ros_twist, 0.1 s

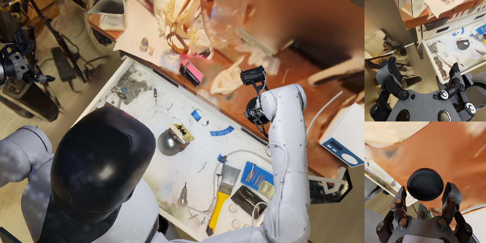R 526 -185 322, 14 20 -97, 81 -59 0, 93. L 258 443 355, 76 -33 -56, -39 -92 1, 121. Camera 37 -237 1659, 23 16 -96, 58 -81 0

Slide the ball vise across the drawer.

right_twist: {linear: {x: -0.002, y: -0.002, z: 0.041}, angular: {x: 0.00, y: 0.00, z: 0.00}}
right_gripper: {position: 0.099}
left_twist: {linear: {x: 0.000, y: 0.000, z: 0.000}, angular: {x: 0.00, y: 0.00, z: 0.00}}
left_gripper: {position: 0.121}
